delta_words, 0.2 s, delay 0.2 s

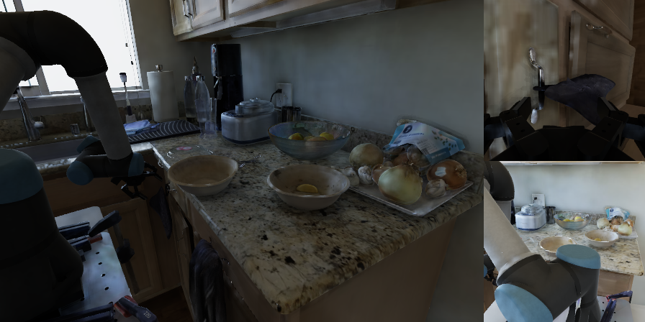R -373 470 941, 65 74 20, -65 67 -36, 85. Camera 350, -1 36 93, 100 4 0

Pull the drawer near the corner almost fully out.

R right 18 down 22 away 9 tipaway 0
